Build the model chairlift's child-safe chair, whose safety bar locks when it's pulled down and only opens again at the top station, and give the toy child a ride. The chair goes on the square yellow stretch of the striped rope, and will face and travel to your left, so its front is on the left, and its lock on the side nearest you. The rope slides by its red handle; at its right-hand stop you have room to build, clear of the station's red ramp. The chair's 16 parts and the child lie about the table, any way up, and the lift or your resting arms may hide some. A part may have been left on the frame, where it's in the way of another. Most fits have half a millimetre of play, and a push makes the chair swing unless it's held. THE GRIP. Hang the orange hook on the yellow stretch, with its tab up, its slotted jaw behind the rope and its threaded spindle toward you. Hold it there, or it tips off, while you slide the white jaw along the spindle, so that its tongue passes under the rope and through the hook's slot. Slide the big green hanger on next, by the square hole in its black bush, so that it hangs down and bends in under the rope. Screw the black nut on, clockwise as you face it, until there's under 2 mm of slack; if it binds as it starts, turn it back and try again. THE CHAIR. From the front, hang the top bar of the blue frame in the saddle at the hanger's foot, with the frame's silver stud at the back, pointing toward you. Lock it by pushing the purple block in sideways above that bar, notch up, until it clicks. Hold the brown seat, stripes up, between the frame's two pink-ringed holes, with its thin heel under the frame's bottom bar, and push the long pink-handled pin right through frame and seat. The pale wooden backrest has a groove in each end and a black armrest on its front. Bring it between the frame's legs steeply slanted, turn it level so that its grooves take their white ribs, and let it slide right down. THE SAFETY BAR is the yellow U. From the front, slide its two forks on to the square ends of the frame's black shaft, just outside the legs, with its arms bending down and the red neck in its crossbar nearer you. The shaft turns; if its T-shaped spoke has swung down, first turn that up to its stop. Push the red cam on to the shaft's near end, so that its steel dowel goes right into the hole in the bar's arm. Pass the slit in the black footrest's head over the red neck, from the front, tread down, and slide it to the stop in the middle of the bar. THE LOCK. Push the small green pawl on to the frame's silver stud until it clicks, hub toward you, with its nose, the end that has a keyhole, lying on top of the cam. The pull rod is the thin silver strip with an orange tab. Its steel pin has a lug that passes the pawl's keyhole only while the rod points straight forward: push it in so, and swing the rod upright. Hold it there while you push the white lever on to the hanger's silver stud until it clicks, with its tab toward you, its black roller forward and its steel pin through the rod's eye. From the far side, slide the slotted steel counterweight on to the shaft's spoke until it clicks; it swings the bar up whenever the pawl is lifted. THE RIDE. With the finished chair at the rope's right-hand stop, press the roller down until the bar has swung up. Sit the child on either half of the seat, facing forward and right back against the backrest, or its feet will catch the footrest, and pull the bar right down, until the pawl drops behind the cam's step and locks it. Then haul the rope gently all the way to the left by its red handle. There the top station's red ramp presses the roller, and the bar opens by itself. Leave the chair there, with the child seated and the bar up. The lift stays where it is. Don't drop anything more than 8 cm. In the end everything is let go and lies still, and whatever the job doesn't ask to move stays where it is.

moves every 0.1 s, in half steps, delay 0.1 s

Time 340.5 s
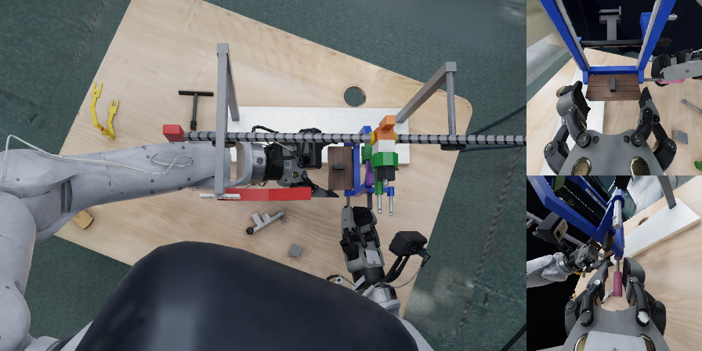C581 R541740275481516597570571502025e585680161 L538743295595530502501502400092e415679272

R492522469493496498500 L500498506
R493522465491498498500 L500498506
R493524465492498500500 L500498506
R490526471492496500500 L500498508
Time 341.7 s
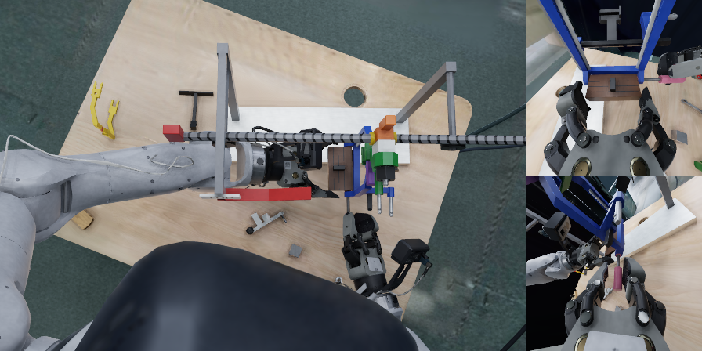C581 R541739272481516597570571503025e586679159 L538743294595530502501502400092e415679272

R491528482491498498500 L500498506
R491526482491498498500 L500498506
R491526482491498498500 L499498504
R491526480494498500500 L499498504
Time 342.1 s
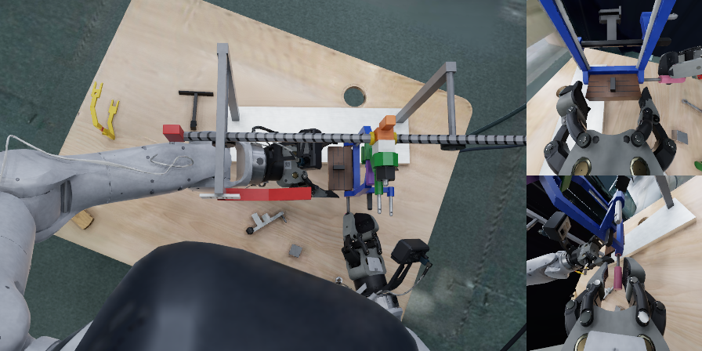C581 R542740273481516597571571502025e586679159 L538743295595530502501502400092e415679272

R491526480494496500500
R491528480491496498500
R491528482491498498500
R491528482491498498500
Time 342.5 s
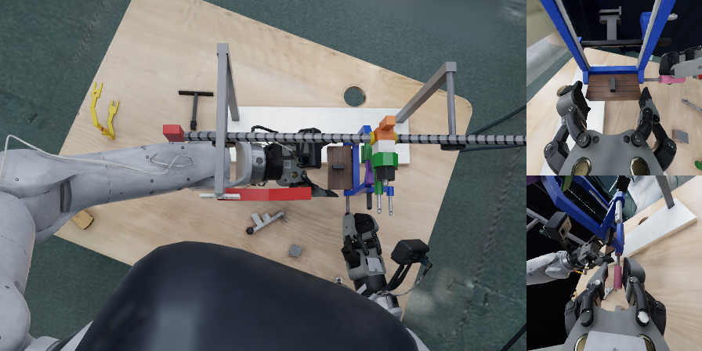C581 R541739272481515597570571503025e586679159 L537743295595530502501502400092e415679272

R491528482491498498500
R493528481491498498500
R493526481491496498500
R490532476489498499500
R487536473489498499500
R486540471489500499500
R484542469489500499500
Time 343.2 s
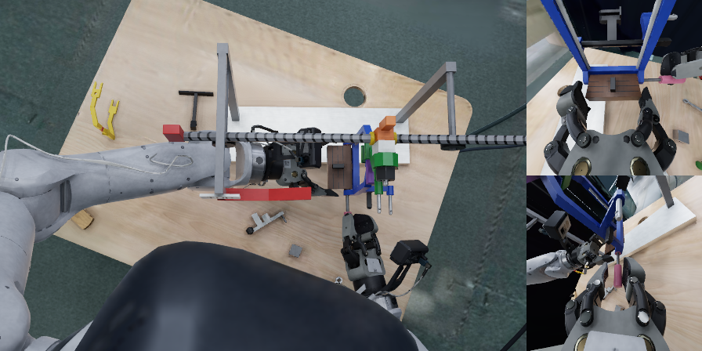C581 R541740272481516597570571502025e586679159 L537743295595530502502502400092e415679272

R483544467487498499500
R486542469487498499500
R489538472489498499500
R491536475489500499500
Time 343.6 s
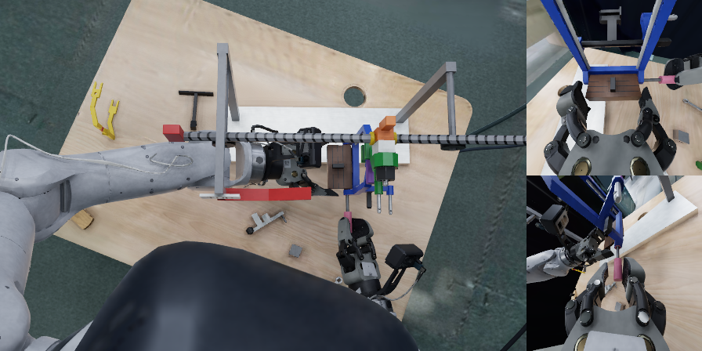C581 R539742270482517597570572501025e585680159 L537743295595530502502502400092e415679273

R494532479489498497500
R494532479491498496500
R497530480491498498500
R497530480491498498500
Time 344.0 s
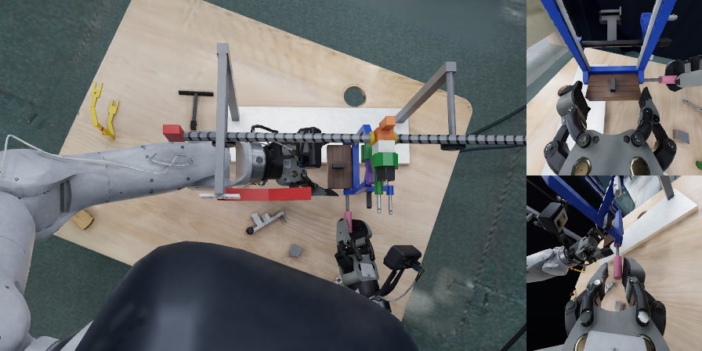C581 R539742270482517597570571500025e585680158 L537743295595530502502502400092e415679273

R494530479491498498500
R497530480491498498500
R497530480491498498500
R495530481491498496500
R495530481491498496500
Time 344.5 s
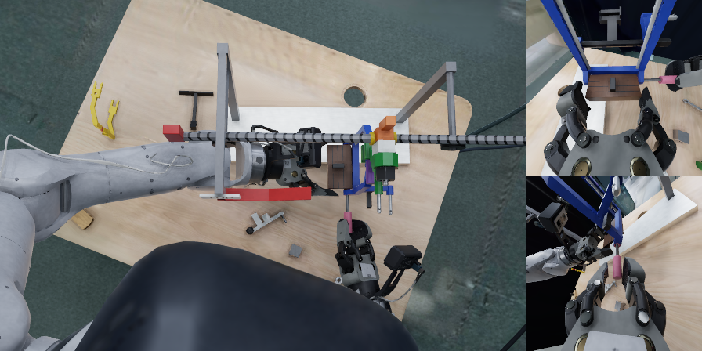C581 R539742270482517597570572500025e584680158 L537743295595530502502502400092e415679273

R495530481491498498500
R495530481491498498500
R495530481491498498500
R495530481491498498500
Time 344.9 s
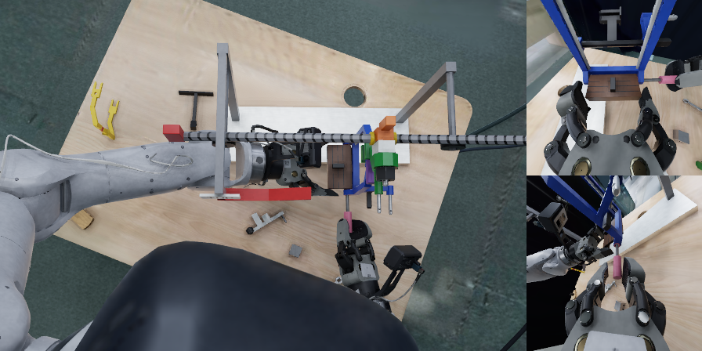C581 R539743270482517597570572500025e585679158 L537743295595530502502502400092e415679273

R495528481491498498500
R496526470491498498508
R498524461491498498508
R497526457489498497505
R495528464489498497500
R496528468491498498500
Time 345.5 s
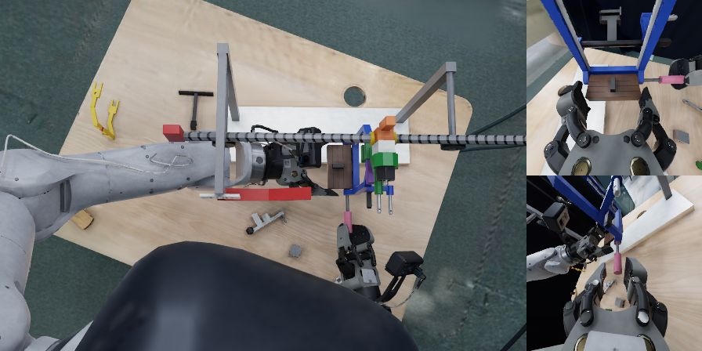C581 R539742267482518597570572500032e585678157 L537743295595530502502502400092e415679273

R495526466491498498500
R495526464491498496500
R496526462491498496500
R497528466491498498500
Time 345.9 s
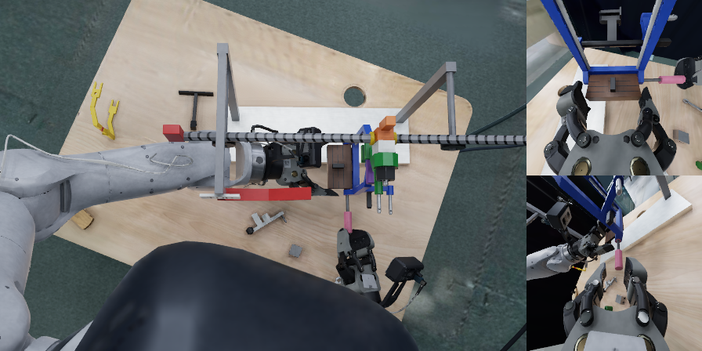C581 R540741264482517597570571500032e586677156 L537743295595530502502502400092e415679273

R495528472489498499500
R494528477489498499500
R496528478491498496500
R496530478491498496500
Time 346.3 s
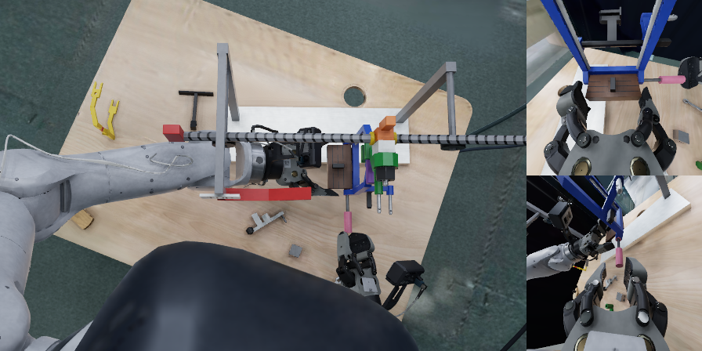C581 R539741263482517597570572500032e586676155 L537743295595530502502502400092e415679273

R496530478491498496500
R496530478491498496500
R496530478491498498500
R496530478491498498500
R496530478491498498500
R496530478489498497500
R494530479489498497500
